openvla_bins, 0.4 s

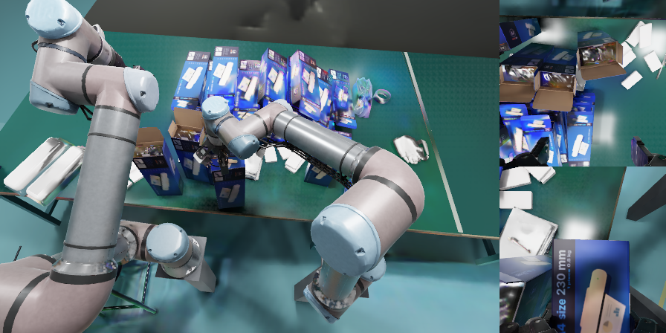R -98 -8 998, -1 51 86, 16 85 -50, 72. L -347 -240 762, -1 6 100, -100 -9 0, 87. Camera 1226, 2 -51 -86

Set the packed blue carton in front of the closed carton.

128 128 128 128 128 128 145 128 128 128 128 128 128 254
